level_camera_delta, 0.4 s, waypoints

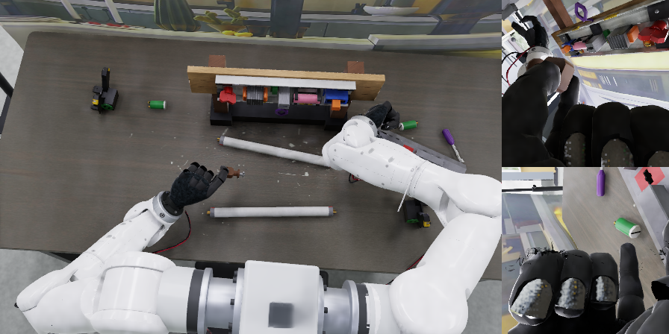R 394 1153 518, 46 87 -17, -45 7 -89, 32, tips -1 -134 204, 2 -173 197, 2 -128 109, 15 -127 98, 24 -125 89. L -53 1080 375, 85 40 35, 24 -88 41, 9, tips -5 151 185, -1 160 180, -18 123 105, -6 123 92, 0 126 80. Camera 1253, 1 94 34, 100 -1 0

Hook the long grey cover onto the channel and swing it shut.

R525545492500500499498t500500500i500500500 L500500500500500500491t500500500i500500500r500500500
